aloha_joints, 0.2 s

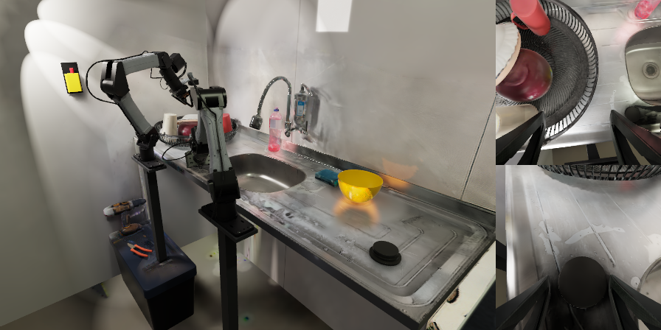R joints 71 118 50 32 1 0, 166 151 139, 29 76 -58, 94 -35 1, 67. L joints 17 61 69 -69 11 19, 243 349 365, 51 -5 -86, -9 -100 0, 72. Camera -460 -996 664, 57 72 -39, 78 -62 0
[0.293, 1.072, 1.199, -1.196, 0.197, 0.331, 0.74, 1.236, 2.062, 0.880, 0.559, 0.018, 0.005, 0.68]

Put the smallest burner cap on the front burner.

[0.293, 1.072, 1.199, -1.196, 0.197, 0.331, 0.74, 1.238, 2.090, 0.898, 0.595, 0.039, 0.022, 0.68]
